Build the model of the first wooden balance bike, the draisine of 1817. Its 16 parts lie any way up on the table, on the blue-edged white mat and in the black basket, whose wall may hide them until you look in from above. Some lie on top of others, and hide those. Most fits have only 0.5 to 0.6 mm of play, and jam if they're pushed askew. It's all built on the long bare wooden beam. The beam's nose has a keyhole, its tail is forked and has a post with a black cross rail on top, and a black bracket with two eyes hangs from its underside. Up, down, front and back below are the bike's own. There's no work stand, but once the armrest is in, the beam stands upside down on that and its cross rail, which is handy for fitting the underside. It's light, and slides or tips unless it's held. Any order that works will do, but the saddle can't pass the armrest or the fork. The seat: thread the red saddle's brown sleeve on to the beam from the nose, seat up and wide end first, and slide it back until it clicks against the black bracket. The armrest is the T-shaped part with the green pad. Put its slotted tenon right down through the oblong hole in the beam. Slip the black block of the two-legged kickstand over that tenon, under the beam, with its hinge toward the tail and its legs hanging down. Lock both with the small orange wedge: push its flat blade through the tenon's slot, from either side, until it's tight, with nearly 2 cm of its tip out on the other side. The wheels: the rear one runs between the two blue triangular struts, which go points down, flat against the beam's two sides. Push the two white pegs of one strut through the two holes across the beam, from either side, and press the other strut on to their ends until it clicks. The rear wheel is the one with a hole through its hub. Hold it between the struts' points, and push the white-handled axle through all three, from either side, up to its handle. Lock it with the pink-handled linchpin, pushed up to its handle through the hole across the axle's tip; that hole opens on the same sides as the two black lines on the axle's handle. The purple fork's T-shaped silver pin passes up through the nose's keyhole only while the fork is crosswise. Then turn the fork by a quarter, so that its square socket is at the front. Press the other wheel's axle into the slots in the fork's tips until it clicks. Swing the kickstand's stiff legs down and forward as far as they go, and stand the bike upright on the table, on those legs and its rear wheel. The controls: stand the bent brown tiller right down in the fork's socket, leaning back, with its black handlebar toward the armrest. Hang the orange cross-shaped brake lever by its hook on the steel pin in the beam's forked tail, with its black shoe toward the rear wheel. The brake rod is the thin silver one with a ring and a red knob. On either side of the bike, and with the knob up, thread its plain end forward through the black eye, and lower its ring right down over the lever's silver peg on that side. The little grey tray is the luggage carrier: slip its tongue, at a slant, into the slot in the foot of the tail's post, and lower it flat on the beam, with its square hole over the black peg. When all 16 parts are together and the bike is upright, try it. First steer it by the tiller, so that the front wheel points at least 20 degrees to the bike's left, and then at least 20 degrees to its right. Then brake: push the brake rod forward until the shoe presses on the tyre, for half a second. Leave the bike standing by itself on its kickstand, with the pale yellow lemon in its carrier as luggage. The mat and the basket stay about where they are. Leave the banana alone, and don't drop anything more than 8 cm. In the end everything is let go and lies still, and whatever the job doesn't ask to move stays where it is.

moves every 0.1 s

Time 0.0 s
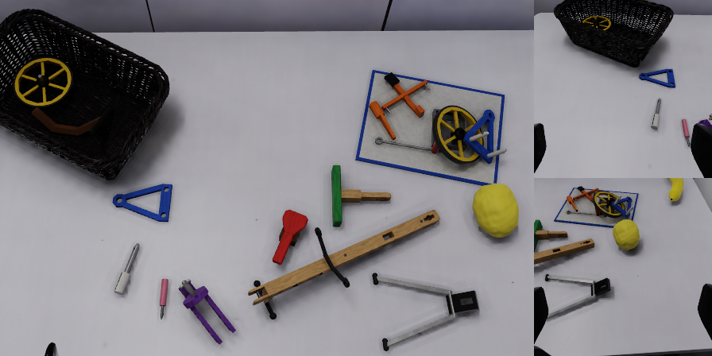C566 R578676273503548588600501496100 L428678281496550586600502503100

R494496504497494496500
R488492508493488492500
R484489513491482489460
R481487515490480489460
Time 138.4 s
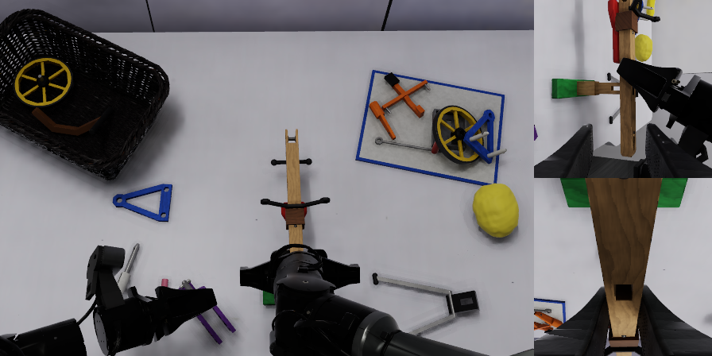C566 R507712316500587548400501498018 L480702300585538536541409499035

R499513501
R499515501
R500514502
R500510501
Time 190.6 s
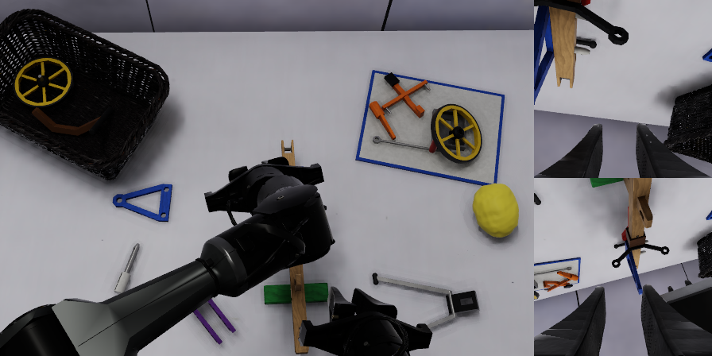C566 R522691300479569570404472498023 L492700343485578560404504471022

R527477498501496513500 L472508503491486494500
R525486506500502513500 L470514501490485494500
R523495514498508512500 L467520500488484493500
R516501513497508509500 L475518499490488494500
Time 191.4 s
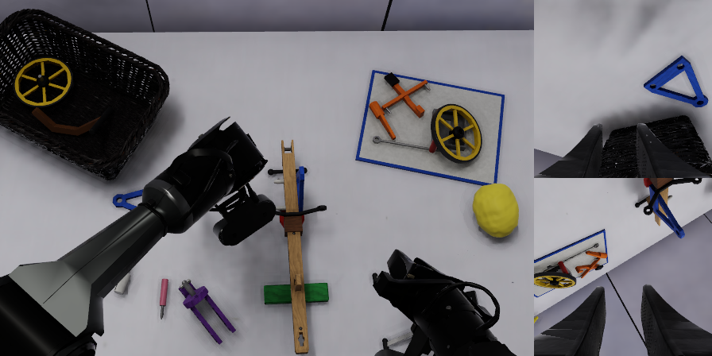C566 R539686309479564574416450519023 L472709346480591536421506440022

R527508523495518514500 L467530490485481490500
R528509523495518514500 L469528490485481489500
R529510521496518514500 L473526489486481489500
R530510520496518514500 L474525488486481488500
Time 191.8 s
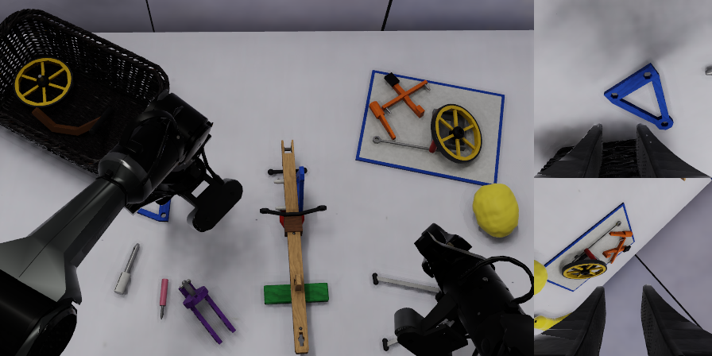C566 R550687317487563577431439538023 L460715345484597520436505423022

R517503524499510513500 L476523488487480488500
R505495528503502512500 L478521488488480487500
R485487529506492509500 L480519489489481487500
R471480528509484507500 L482517490489481487500
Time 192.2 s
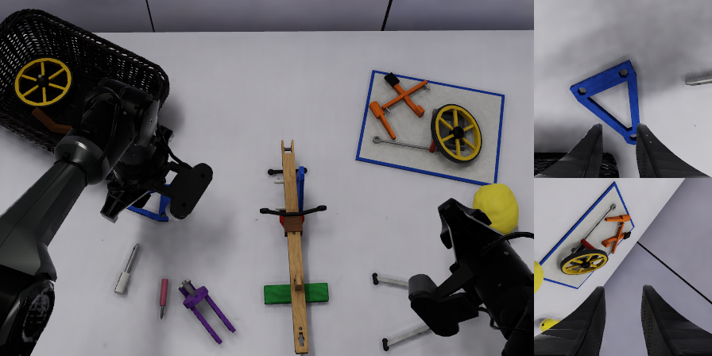C566 R553685325483559579439430539023 L452720343493600507454503411022

R472483520507485504500 L489514491492486490500
R470484517507483502500 L496510492494492494500
R468483518508481501500 L502507493496497496500
R464481519509478501500 L504506494497499498500
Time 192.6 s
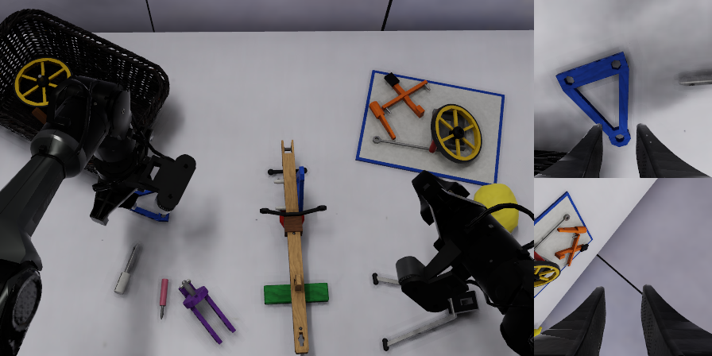C566 R544679331468551580436426521023 L449721342499600502462502407022

R462479517510476501500 L503506495497499498500
R464481513509475501500 L502506495497498498500
R465483511509475502500 L502505495
R476490506506482501500 L501503497
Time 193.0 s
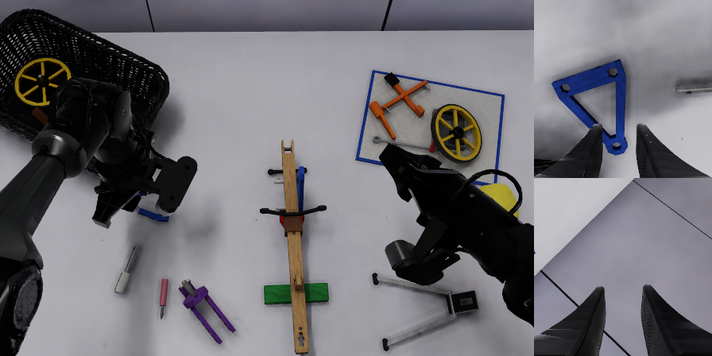C566 R534672336448543574434425497023 L450723341500600500463500407022

R478492503505483501500 L500502498
R480493503505483501500
R482494503504484500500
R483495500504484500500
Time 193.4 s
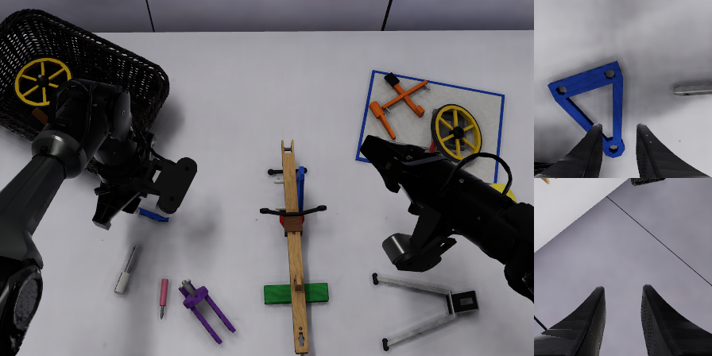C566 R528669338437538568436426482023 L450723341500600499463500407022

R485496499504485500500
R486497499503485501500
R489498499503487501500
R490498498503487501500
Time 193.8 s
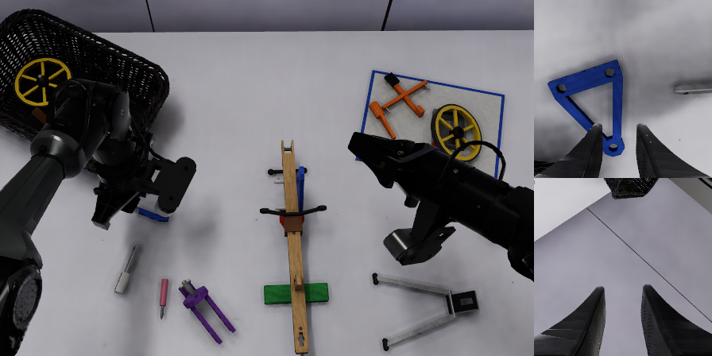C566 R524667338428535559439426470023 L450723341500600499464500407022

R490498497503487500500
R490498496503486500500
R491499496502487500500
R494501497501490500500
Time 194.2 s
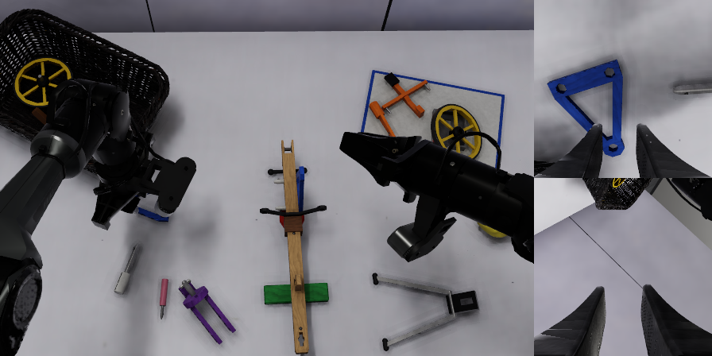C566 R522666338422534552443428461023 L450723341500600499464500407022

R497502498500494501500
R499503498499497501500
R499503499
R499503499
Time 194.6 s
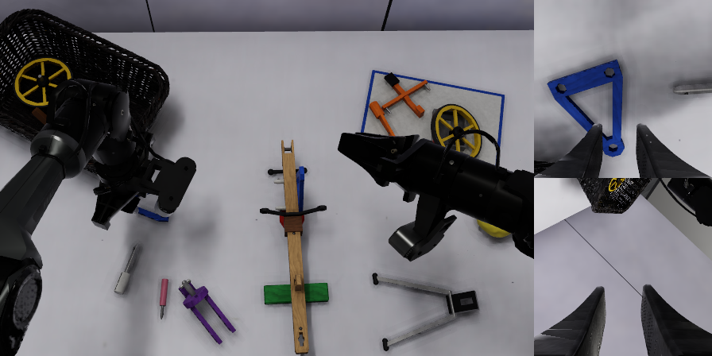C566 R521666337421534551444428459023 L450723341500600499464500407022

R499503499
R500502499
hold
hold
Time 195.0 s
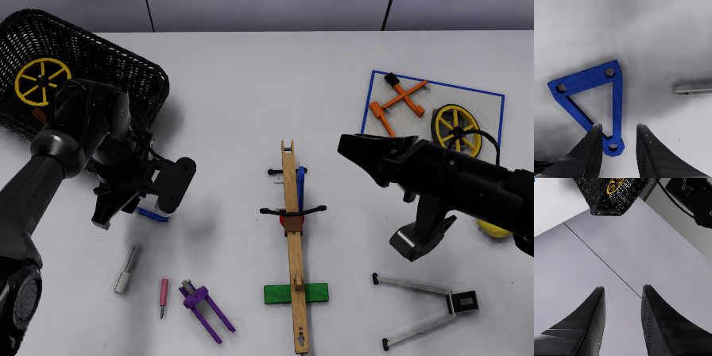C566 R521667337420533549445427459023 L450723341500600499464500407022

hold
L501509501501500501500
L502516502
L503519503
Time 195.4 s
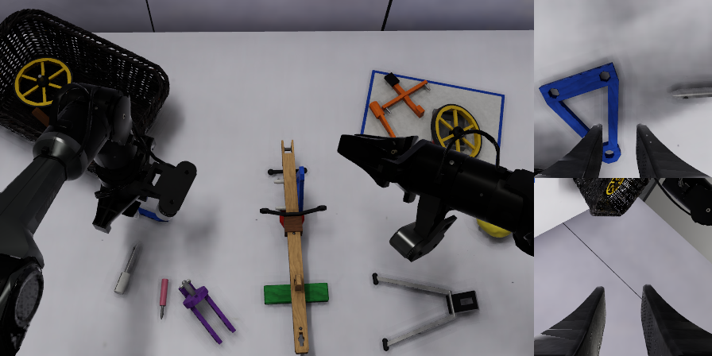C566 R521667337420533549445427459023 L450726340500600498464499407022

L502519504
L501515504
L500512503
L500510503
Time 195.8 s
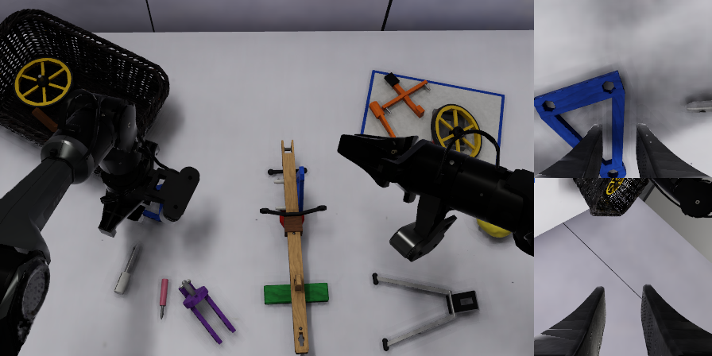C566 R521667337420533549445427459023 L450731341500600499464499407022

L500509502
L500509502
L500509502
L500508503
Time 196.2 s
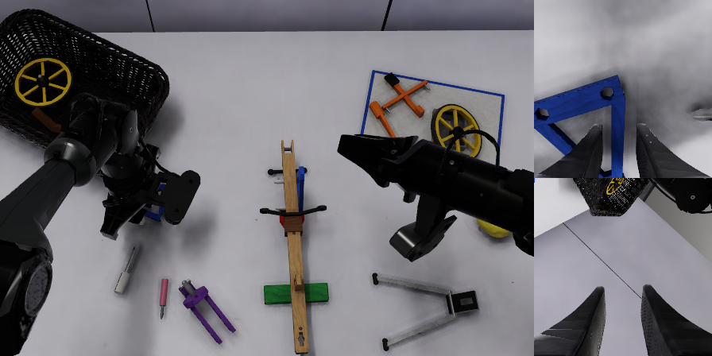C566 R521667337420533549445427459023 L450733341500600499464499407022

L500505503501501501478
L500503502501501501478
L499503501500501501490
L499504500500501501494
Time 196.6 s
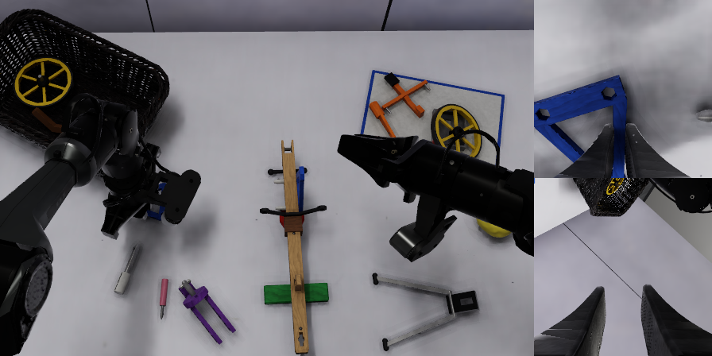C566 R521667337420533549445427459023 L450734341500600500464500407007

L499504500500501501494
L499503500500501501494
L499503500
L500503499
L500503499
L500503499
L500503499
L500502499
L500502499
L500502499
L500502499
L500502499
L500502499
L500502499
L499502499
R502495509498506504500 L500491499
R504490519496512509500 L501481500
R508487527494517512500 L506468501502497498494
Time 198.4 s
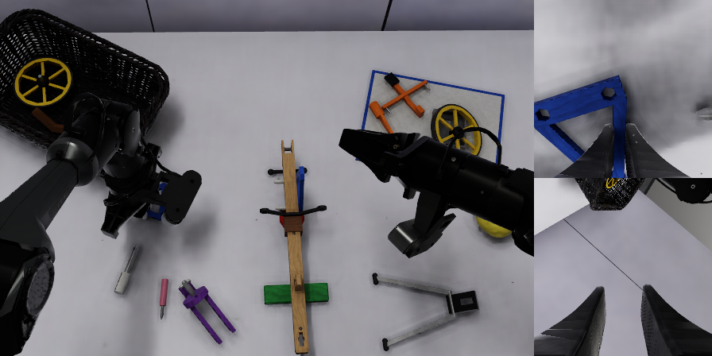C566 R522666340421531553446424464023 L450733341499600499463499407007

R510485531493519514500 L510455500503495497494
R508488523495515510500 L510456502504495496494
R509490521495514510500 L518452504507490493494
R510491522494515511500 L525451503508486490494
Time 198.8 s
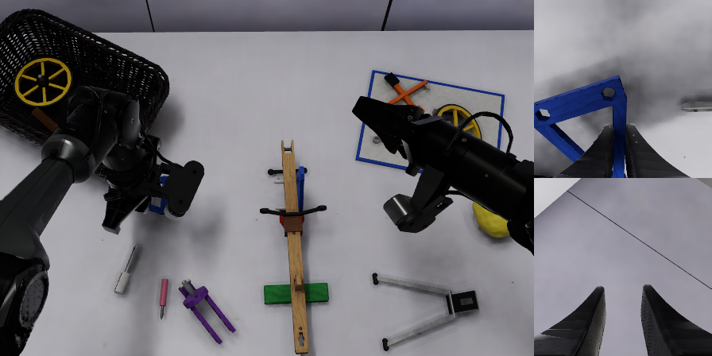C566 R526663347428525565450416478023 L453725341501600501468501405007

R508492519495513510500 L523457502508487491494
R509493519494514510500 L526455501508486489494
R510493520493515511500 L527453500508485488494
R508494516494512510500 L523458499506487489494
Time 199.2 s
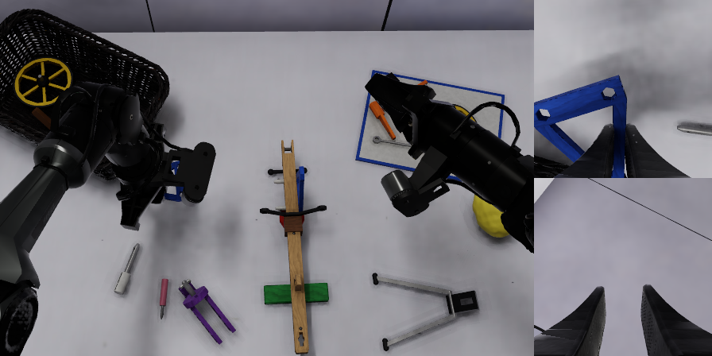C566 R530661353436522574457410491023 L460716341509599508483509402007

R510495516493513511500 L525456498506486488494
R511497516492513512500 L526453496506486487494
R509497514493511510500 L523457496506488488494
R510499513492512510500 L524454494506487487494
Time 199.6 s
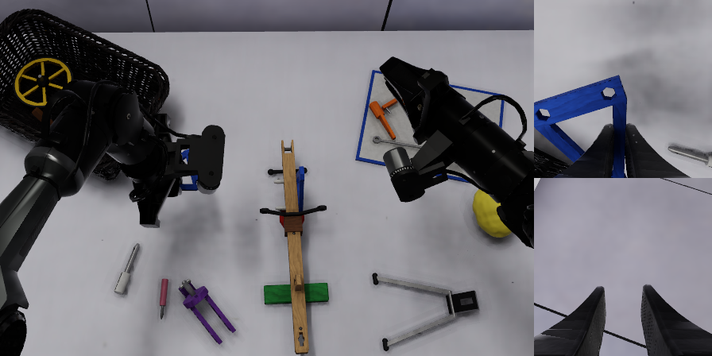C566 R534660358444521580467406502023 L467707340517598513497514401007

R511499513491513511500 L525452493505486486494
R509500511492511510500 L522457494505488487494
R509501511491511511500 L523454492504488486494
R510502511491512512500 L524451490504487485494
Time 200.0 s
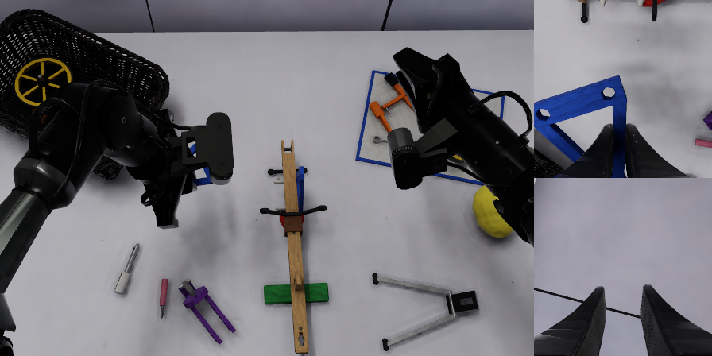C566 R538661361452523585478403514023 L473698337525595518511515402007

R508502509492511510500 L521454491504488486494
R509504508491512511500 L521451489504488485494
R509506508489512512500 L522449487504488484494
R506505506491509509500 L518457489503490486494
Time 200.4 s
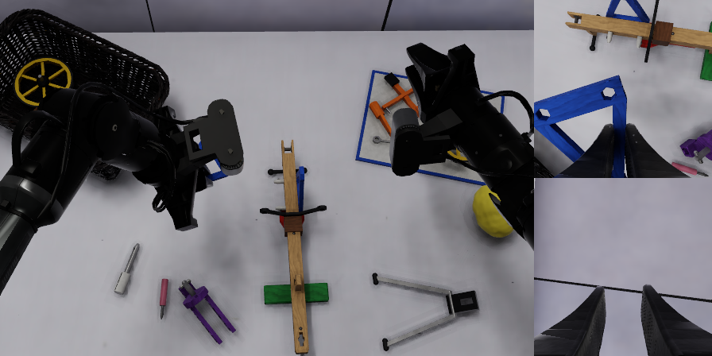C566 R542663364461526588493404525023 L479689334533592522525514404007

R507507506490510511500 L516460490503492487494
R507509505489511513500 L514461491503492488494
R507511505487513516500 L511467493503494490494
R507513504485513517500 L508472495504496492494
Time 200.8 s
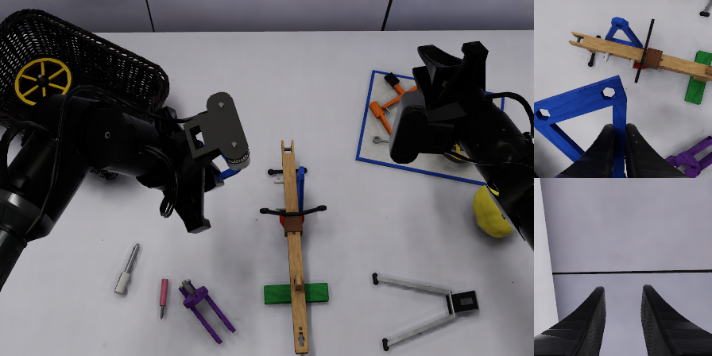C566 R545666365469532590511407536023 L483683332538589524532511406007

R505514501485513517500 L505477498504498494494
R504515500484512517500 L503479499504499495494
R501516498484512517500 L503479499504499495494
R499516497484511517500 L503479499504499495494
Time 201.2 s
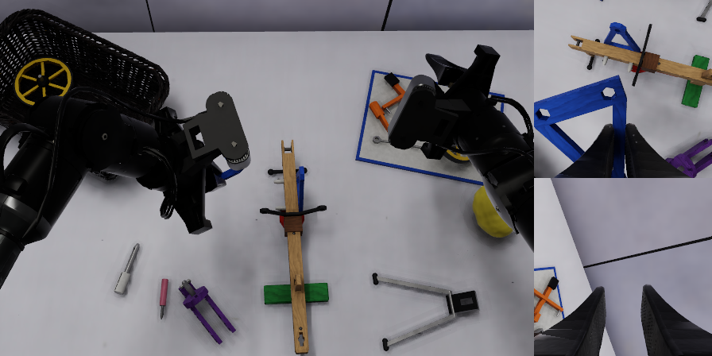C566 R548671365475541588533418548023 L483681331540588525533511406007

R496517495483511517500 L502482500504499496494
R495517494483510517500 L501488501503499498494
R492517492483509518500 L500494502
R490516490483508517500 L500497502
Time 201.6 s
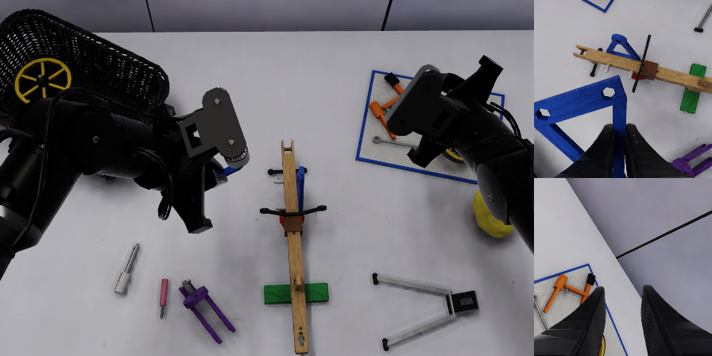C566 R548677364477552583554436555023 L484678331542587527534513407007

R487516489483507517500 L500498502
R485515488483507517500
R483514487483507518500
R481513486482507518500
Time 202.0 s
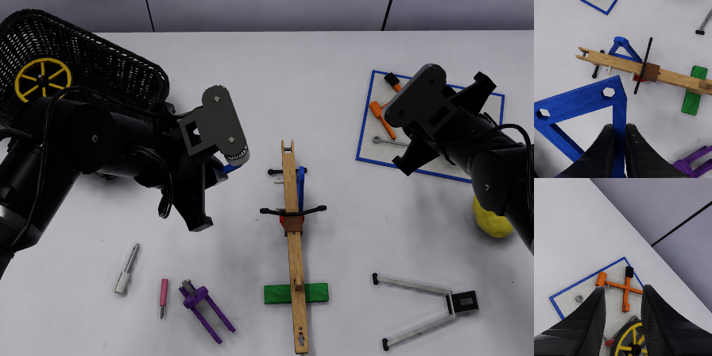C566 R545683360474561575569458559023 L484678331542586528534513407007

R478511485482506518500
R476510484482505518500
R474508482483504519500
R473507482483504519500
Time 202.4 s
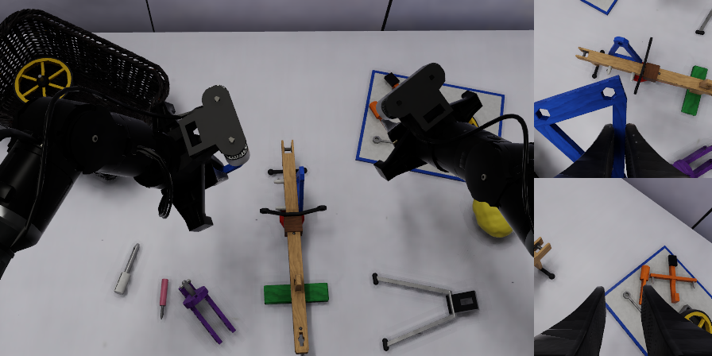C566 R539686356467568565580484558023 L484678331542586528534513407007

R471504481482503519500
R469502481482502519500
R468500480482502519500
R467498480483501520500
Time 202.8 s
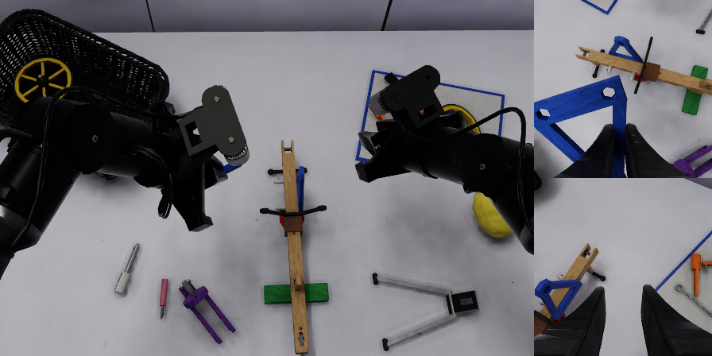C566 R531688351455571554583512554023 L484678332542586528534513407007

R466495479483500520500
R465492479483500520500
R464488479483499520500
R464486478483499520500
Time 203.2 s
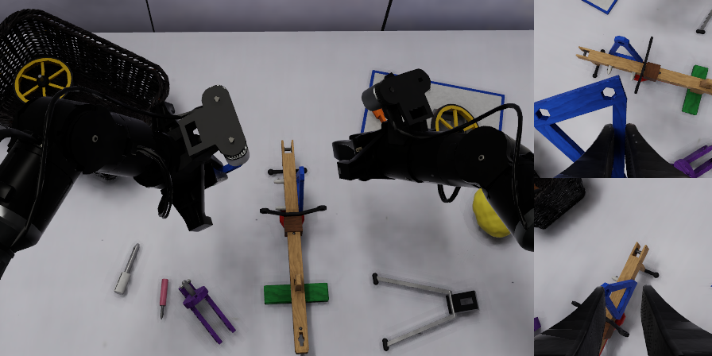C566 R522686346441568543579539547023 L484678332542587528534513407007

R464483478484498521500
R464481478484497521500
R465477479484496522500
R466475479485496521500
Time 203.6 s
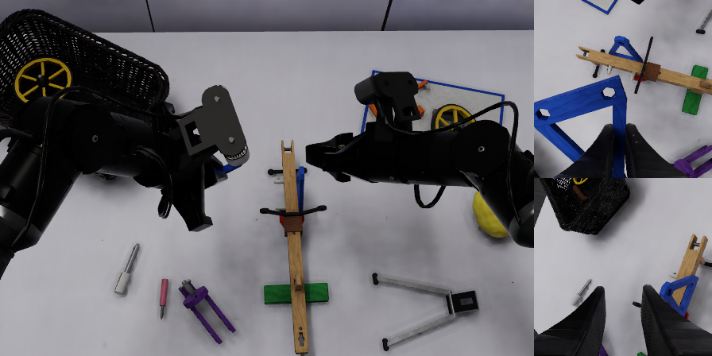C566 R512681341427560534568563537023 L484678332542586528534513407007

R475481484489496515500
R478481486491496514500
R480481487492496513500
R480480486492496513500
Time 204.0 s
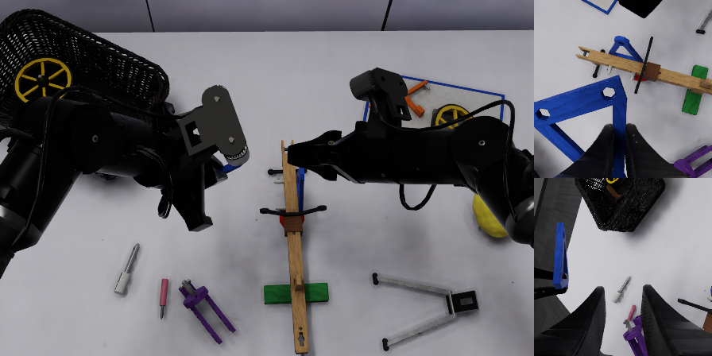C566 R506676338418550527557577530023 L484678332542586528534513407007

R483482488494496511500
R485484489495496509500
R487486490496496508500
R488487490497496507500
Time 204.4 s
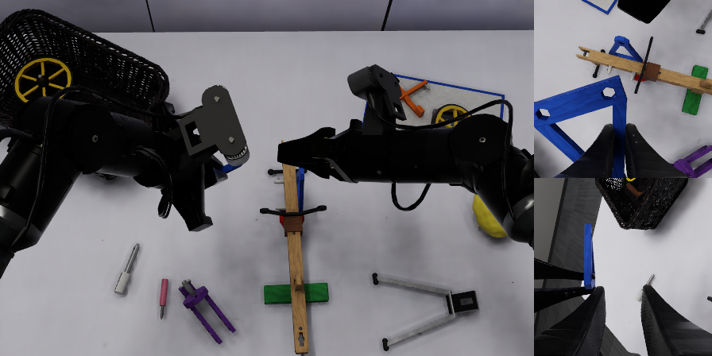C566 R504673337414546524551582526023 L484678332542586528534513407007

R488487490497496507500
R488487490497496507500
R488487491497496507500
R490489491498496506500
